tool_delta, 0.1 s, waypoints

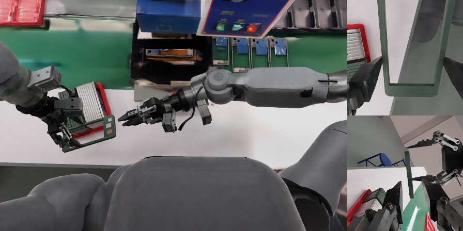R -144 631 95, -94 10 -32, -22 -92 34, 28. L -271 642 60, 22 92 -33, 21 -38 -90, 76. Camera 880, 0 98 18, 100 0 0

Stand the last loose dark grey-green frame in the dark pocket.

R500500515500499500499 L500500500500500500489
